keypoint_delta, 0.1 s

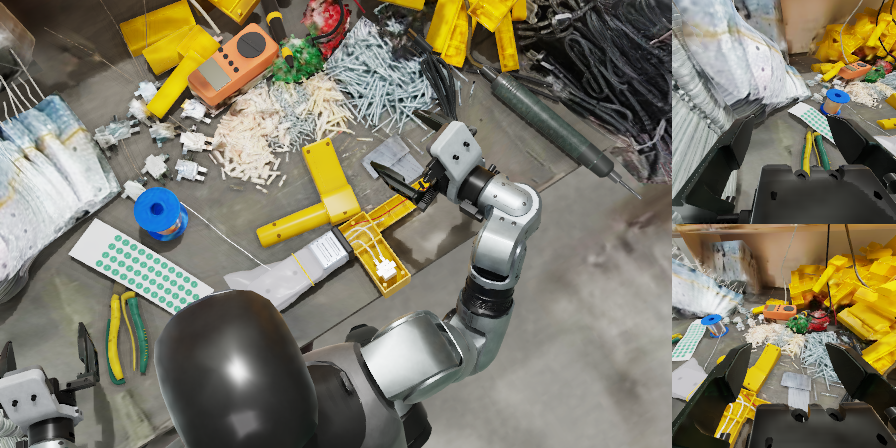R 81 885 322, -76 26 60, 63 4 78, 82. L -347 902 74, -24 29 92, 97 1 25, 82. Camera 1048, 0 97 24, 100 0 0

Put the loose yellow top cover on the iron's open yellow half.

R497499502501501499501499500
